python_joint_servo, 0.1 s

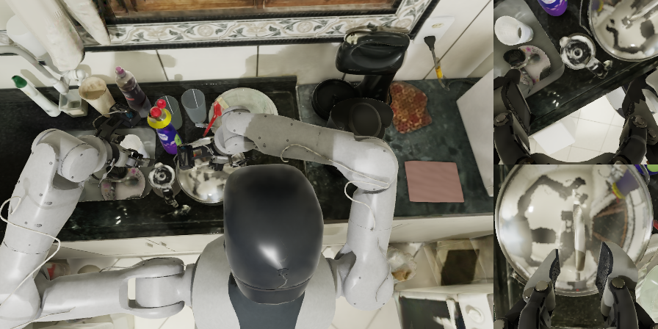R joints 46 -86 -20 -85 29 -25 55, 359 136 192, 3 40 -92, 99 14 9, 39. L joints 67 17 -111 -112 -33 0 -87, 340 323 318, 38 -22 -90, -50 -87 0, 96. Camera 1 28 1105, 35 -1 -94, -4 -100 -1
right.servo_j([0.804, -1.507, -0.356, -1.480, 0.504, -0.433, 0.961])
right.gripper.move(0.039)
left.servo_j([1.170, 0.303, -1.936, -1.954, -0.580, -0.008, -1.513])
left.gripper.move(0.096)

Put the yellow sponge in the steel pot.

right.servo_j([0.869, -1.426, -0.324, -1.469, 0.567, -0.498, 1.045])
right.gripper.move(0.040)
